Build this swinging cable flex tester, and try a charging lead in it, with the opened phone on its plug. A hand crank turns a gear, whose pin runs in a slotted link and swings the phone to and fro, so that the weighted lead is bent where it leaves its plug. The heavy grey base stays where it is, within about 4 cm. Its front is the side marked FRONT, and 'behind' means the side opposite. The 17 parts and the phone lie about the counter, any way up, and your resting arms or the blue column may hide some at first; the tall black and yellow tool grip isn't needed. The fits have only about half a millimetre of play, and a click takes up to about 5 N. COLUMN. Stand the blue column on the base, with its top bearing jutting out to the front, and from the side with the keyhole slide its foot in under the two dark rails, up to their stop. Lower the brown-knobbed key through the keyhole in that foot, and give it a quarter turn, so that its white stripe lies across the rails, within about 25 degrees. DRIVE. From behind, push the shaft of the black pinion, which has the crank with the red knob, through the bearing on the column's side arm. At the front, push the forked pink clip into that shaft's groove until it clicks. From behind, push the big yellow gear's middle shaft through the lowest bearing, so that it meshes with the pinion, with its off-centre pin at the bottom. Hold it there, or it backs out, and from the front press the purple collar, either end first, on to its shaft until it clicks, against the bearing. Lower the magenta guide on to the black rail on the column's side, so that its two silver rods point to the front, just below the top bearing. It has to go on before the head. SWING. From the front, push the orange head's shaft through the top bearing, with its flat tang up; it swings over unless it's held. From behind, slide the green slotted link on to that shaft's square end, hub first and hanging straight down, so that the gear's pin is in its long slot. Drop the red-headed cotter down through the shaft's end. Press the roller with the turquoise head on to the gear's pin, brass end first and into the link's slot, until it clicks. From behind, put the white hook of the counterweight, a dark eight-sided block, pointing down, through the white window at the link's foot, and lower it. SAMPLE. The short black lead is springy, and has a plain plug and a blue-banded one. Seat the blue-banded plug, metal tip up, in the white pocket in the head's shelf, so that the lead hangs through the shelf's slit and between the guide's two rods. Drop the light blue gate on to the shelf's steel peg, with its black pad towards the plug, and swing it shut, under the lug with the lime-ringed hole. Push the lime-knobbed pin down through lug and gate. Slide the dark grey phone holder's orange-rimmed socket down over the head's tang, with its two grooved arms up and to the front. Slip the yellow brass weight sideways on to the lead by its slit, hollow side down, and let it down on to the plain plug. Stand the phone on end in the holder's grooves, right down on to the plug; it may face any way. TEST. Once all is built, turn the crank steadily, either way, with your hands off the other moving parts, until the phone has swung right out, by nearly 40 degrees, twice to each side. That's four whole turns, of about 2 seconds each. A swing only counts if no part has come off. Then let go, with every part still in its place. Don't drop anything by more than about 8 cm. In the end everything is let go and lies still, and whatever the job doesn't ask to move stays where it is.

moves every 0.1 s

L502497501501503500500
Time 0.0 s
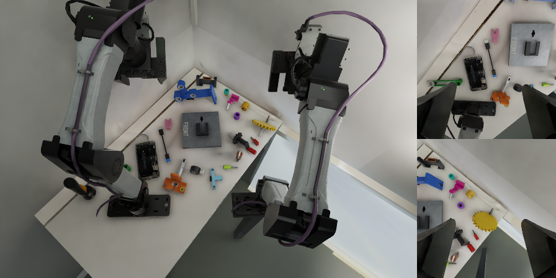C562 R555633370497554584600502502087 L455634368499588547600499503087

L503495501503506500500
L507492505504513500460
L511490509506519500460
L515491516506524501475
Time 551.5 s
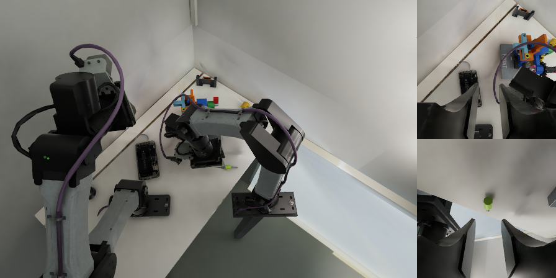C562 R511698332525597493500508600034 L448629342507551585599483502026

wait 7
R502502500
R504505500
R505511499
R504515500
R501513502
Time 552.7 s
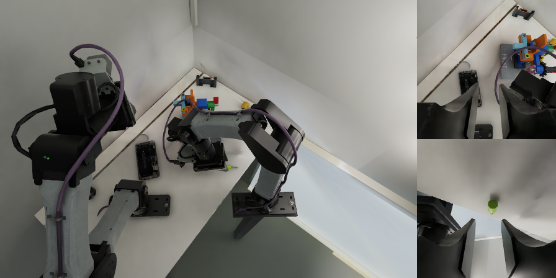C562 R513701330527596491500509600034 L448629342507551585599483502026

R499512504501499503500
R498511505501499503500
R500512504
R500510504
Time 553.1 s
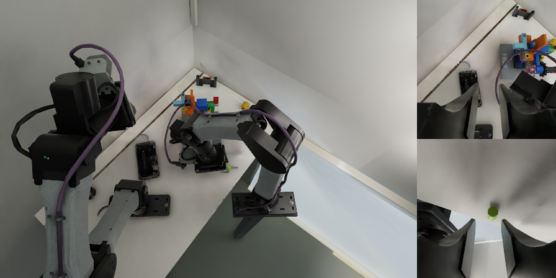C562 R514704330526596492500508600034 L448629342507551585599483502026

R500510504
R499510504
R500509504
R500508504
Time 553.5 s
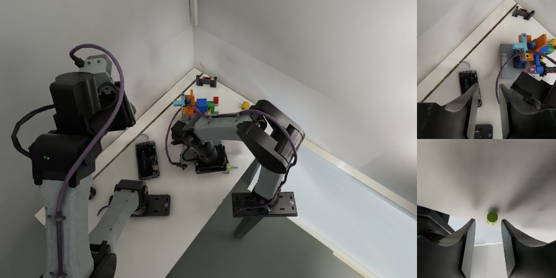C562 R514706330524597493500508600034 L448629342507551585599483502026

R500508504
R500507503
R500506503
R500505503
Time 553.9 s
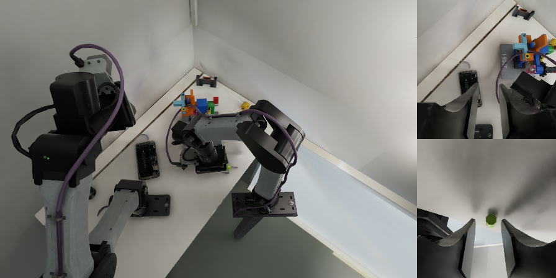C562 R514706331524597493500507600034 L448629342507551585599483502026

R500504502
R500503502
R500502501
hold
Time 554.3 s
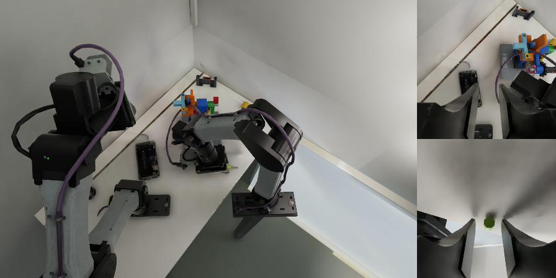C562 R514707331524597492499508600034 L448629342507551585599483502026

hold
hold
hold
R500500500500500500466
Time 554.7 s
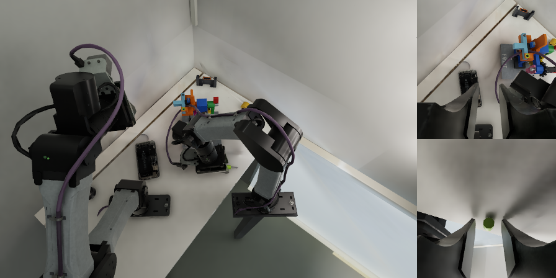C562 R514707331524597492499508600025 L448629342507551585599483502026

R500500500500500500466
R500500500500500500483
R500500500500500500489
R500500500500500500489
R500500500500500500489
R500492499
R501484499
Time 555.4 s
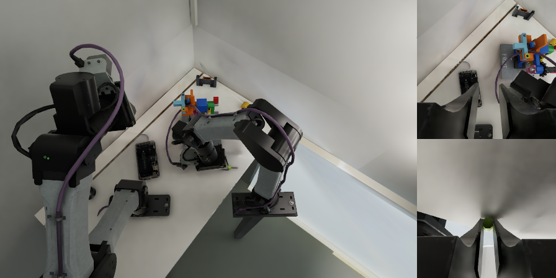C562 R514707331524597492499508600012 L448629342507551585599483502026

R501473499
R500462499
R498466501
R500474500
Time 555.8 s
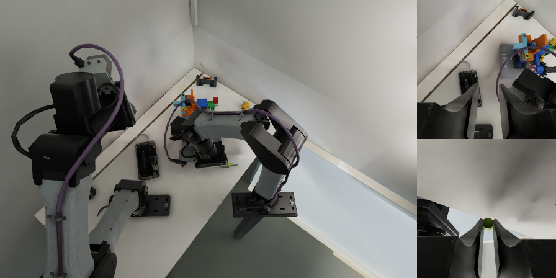C562 R514702331524597493499508600012 L448629342507551585599483502026

R503484497
R502487498
R500488500
R499489500
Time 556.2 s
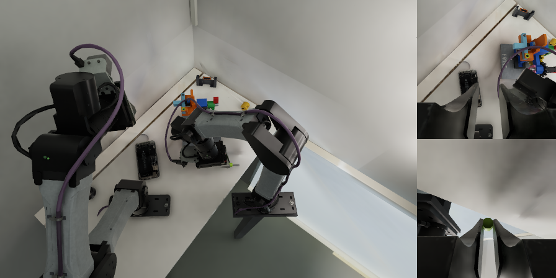C562 R515700331526596491499509600012 L448629342507551585599483502026

R499490501
R498493501
R499496500
hold
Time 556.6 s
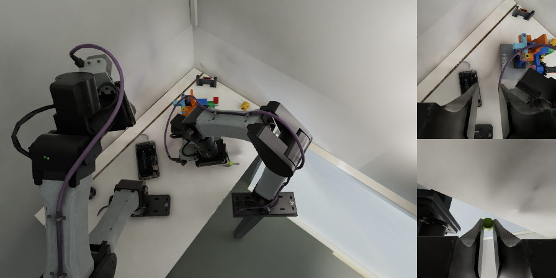C562 R515698331524597492499508600012 L448629342507551585599483502026

hold
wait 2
R497494502501502503490
R496487504503504505490
R491473509505507511490
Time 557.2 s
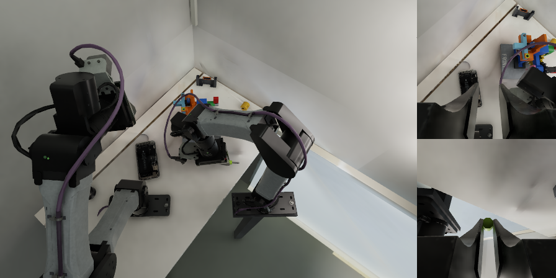C562 R514695332521598494499506600012 L448629342507551585599483502026

R489463512506510515490
R485456514507512518490
R482455513507512519490
R479456513506512519490
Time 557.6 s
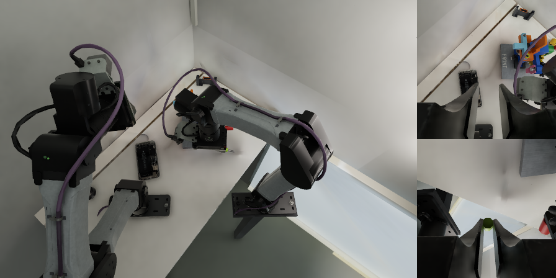C562 R509680338501600503509497600012 L448629342507551585599483502026

R477458514505513520490
R474459517505513521490
R471460519506513522490
R468461520507513523490
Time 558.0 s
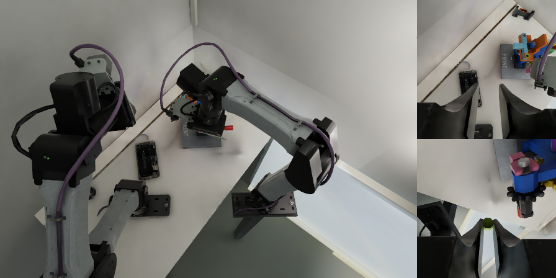C562 R502666344483598511521493597012 L448629342507551585599483502026

R466461521507513523490
R465463523508514524490
R464463526509514525490
R462466529510514527490
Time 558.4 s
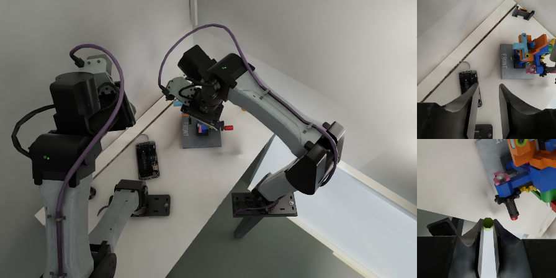C562 R496656348468593519534493594012 L448629342507551585599483502026

R460465532511514528490
R459467533513513530490
R459467534514513530490
R461470533515513531490
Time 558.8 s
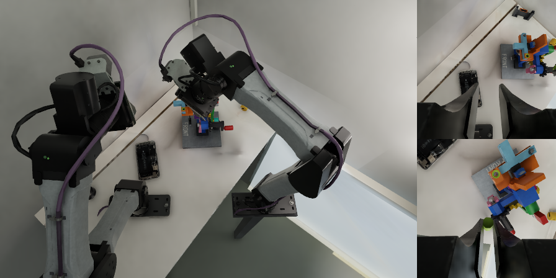C562 R489649354453582531547494588012 L448629342507551585599483502026

R464477531514513529490
R470484526510510524490
R472486526511510524490
R474487526512510524490
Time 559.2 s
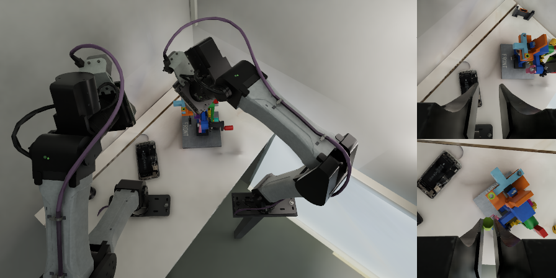C562 R484648357444572541557498582012 L448629342507551585599483502026

R477488523512509522490
R479486523512508521490
R481486524512507519490
R483489522512507518490
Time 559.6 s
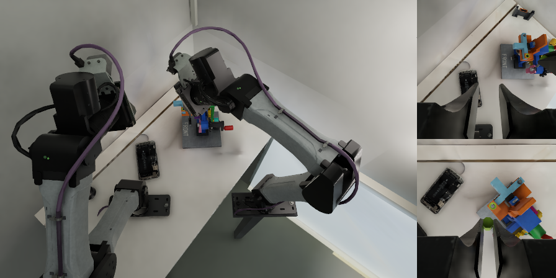C562 R481650358438563546561502579012 L448629342507551585599483502026

R485490520511506515490
R486489519510505513490
R487486518509504511490
R488485516509503510490
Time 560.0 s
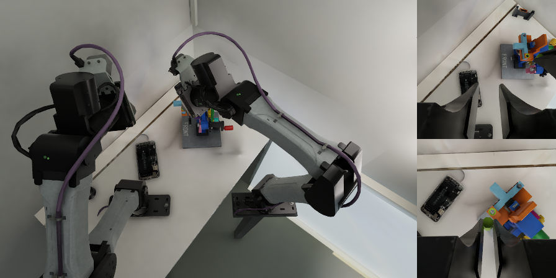C562 R480651360436559549563504577012 L449629342507551585599483502026

R489486514508502509490
R490487513507502508490
R491487513507502508490
R491487513507502508490
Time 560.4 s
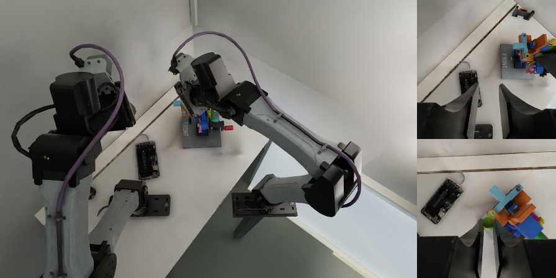C562 R480651360436558550564504577012 L449629342507551585599483502026

R491487512507502507490
R492487511506502507490
R493487510506501506490
R495490507505500504490
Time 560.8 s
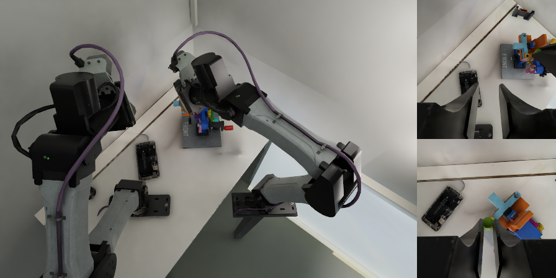C562 R478649362434553553565504576012 L449629342507551585599483502026

R497492505503500503490
R498495503
R499498501
hold
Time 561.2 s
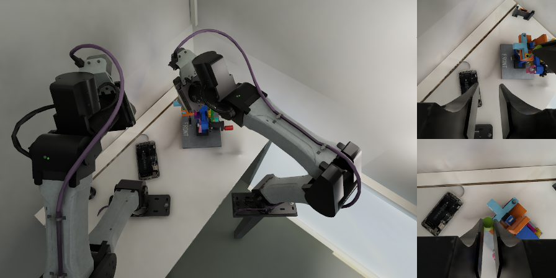C562 R478647363433551554565504576012 L449629342507551585599483502026

hold
hold
R501502499502499501490
R501503499504499503490
R501504500505499505490
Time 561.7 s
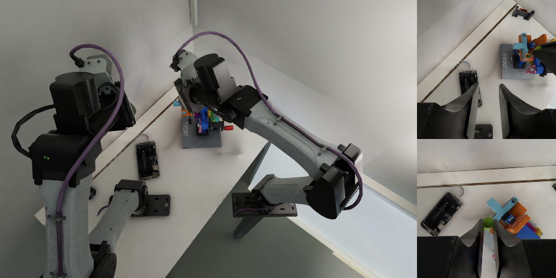C562 R478649363433549555565504576012 L449629342507551585599483502026

R500502501506498506490
R498498502505498505490
R496498500503497504490
R495498499502497502490
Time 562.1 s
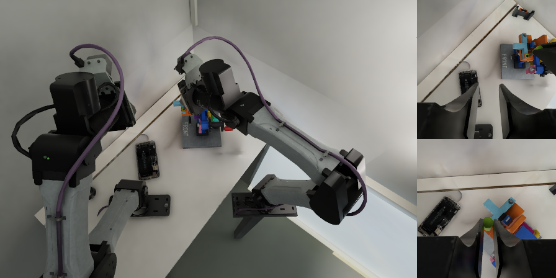C562 R479649364431544558566504575012 L449629342507551585599483502026

R496499498501497501490
R497500498
R497500497
R497500498
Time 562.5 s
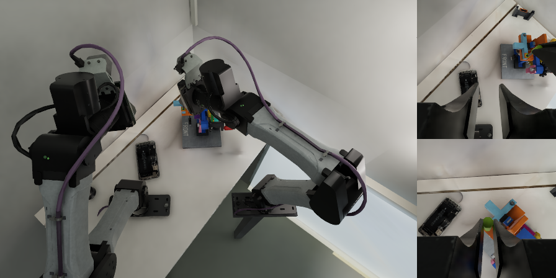C562 R478649364430543557565504576012 L449629342507551585599483502026

R498501498
R499501499
hold
hold
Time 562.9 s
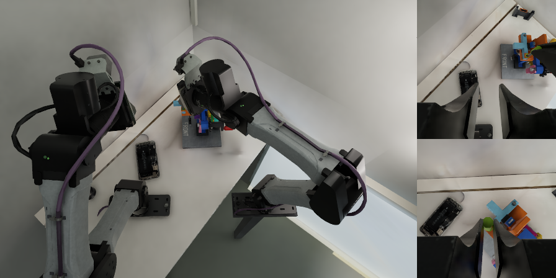C562 R478649363429543556564504577012 L449629342507551585599483502026

hold
hold
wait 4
R500502500
R500504499500501501490
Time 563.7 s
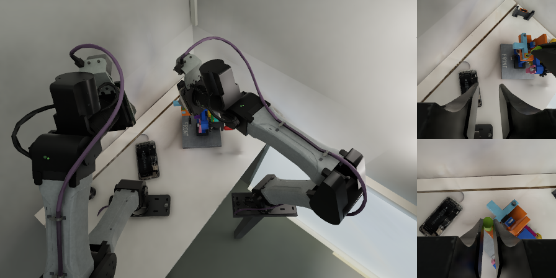C562 R478649363429543556563504577012 L449629342507551585599483502026

R500505499
R500505499
R499504499
R498504498499500501490
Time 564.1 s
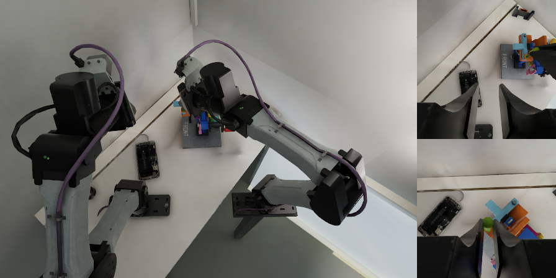C562 R478651363429542556563504577012 L449629342507551585599483502026

R499503498
R499502498
R499501498
R499501498
R499501498
R499501498
R499501498
R499501498
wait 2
R500500499500500500490
